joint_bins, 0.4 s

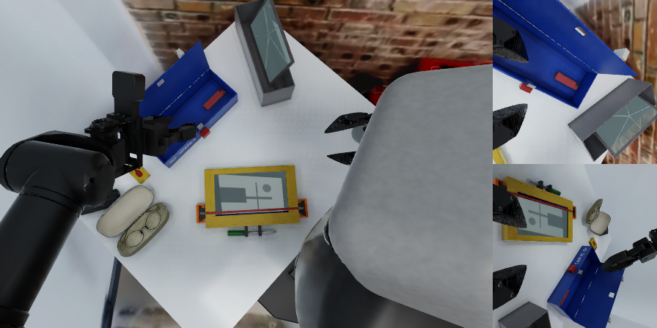R joints 98 -41 -30 -157 -17 1 13, 169 -155 193, 57 60 -55, 73 -69 1, 51. L joints 80 138 65 -100 93 35 -11, 459 35 153, 10 -58 -81, -87 -44 20, 56. Camera 183 100 854, 13 -14 -98, -72 -69 0

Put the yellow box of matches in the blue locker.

128 128 128 128 128 128 128 145 122 112 129 121 182 149 183 161
